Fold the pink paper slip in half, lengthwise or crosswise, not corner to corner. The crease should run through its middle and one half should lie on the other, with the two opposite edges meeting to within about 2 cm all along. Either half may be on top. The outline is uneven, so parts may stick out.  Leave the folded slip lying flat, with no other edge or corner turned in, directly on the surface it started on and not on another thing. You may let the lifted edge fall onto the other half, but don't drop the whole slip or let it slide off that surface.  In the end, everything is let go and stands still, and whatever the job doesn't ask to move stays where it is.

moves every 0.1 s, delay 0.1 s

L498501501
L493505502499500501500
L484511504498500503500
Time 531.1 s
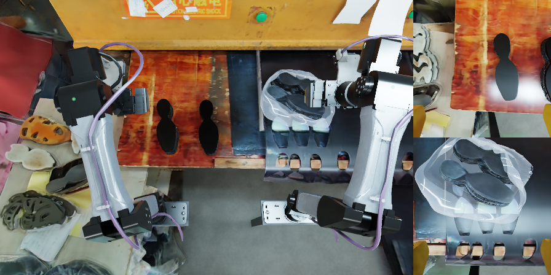C569 R581656339501588547600499499093 L441656338498588547600501502093

L474519506496501504500
L463526507495502506500
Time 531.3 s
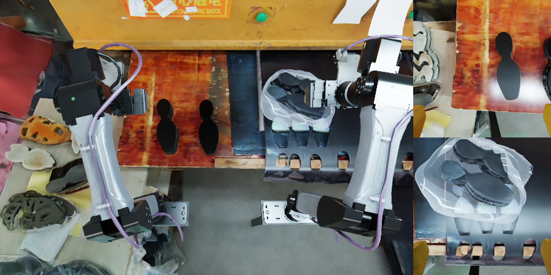C569 R581656339501588547600499499093 L439658338497589546600501503093

L454531506494503507500
L447536503494505508500
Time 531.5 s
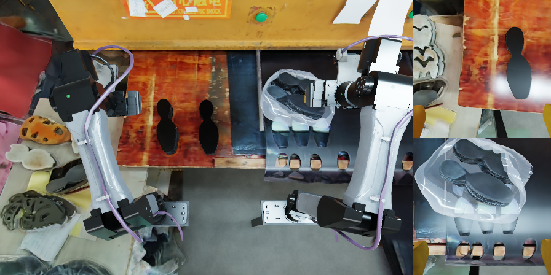C569 R581656339501588547600499499093 L433662338495591542600504505093

L441540498493506508500
L437545492492508508500
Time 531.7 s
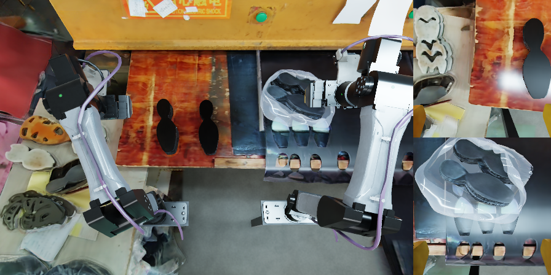C569 R581656339501588547600499499093 L424669337492593537600506506093

L434549484492510507500
L434553474491511506500
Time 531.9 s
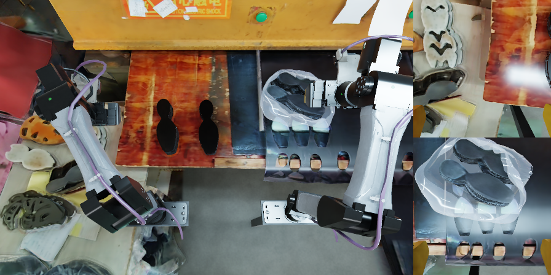C569 R581656339501588547600499499093 L413677334490594531599509505093

L436556465491512505500
L441558456492513503500
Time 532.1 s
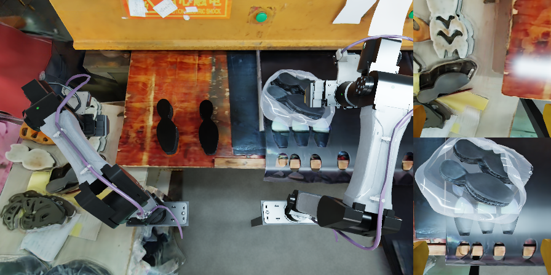C569 R581656339501588547600499499093 L402686328489596525599511504093

L447559448493513502500
L456559441494514501500
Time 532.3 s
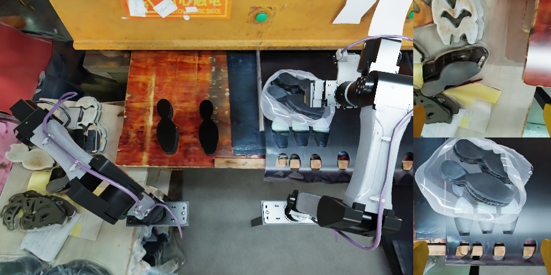C569 R581656339501588547600499499093 L393696319489597520599511502093

L466559437495514499500
L476557435496515498500
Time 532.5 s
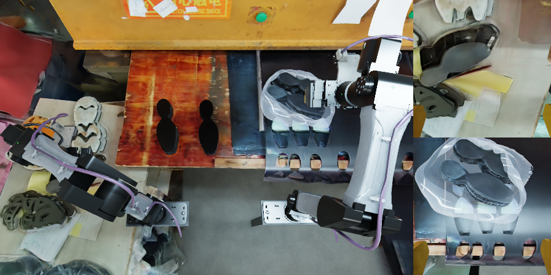C569 R581656339501588547600499499093 L387704310490598516600510500093

L486556435497515497500
L496552438499515497500
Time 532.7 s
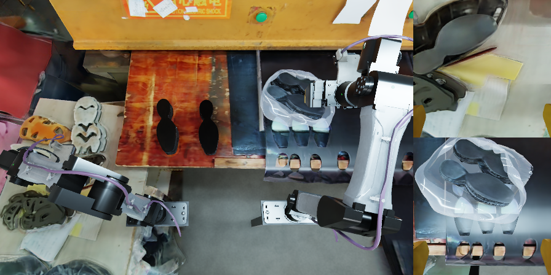C569 R581656339501588547600499499093 L382716295493599513600507496093

L506548442500514496500
L512544448502513496500
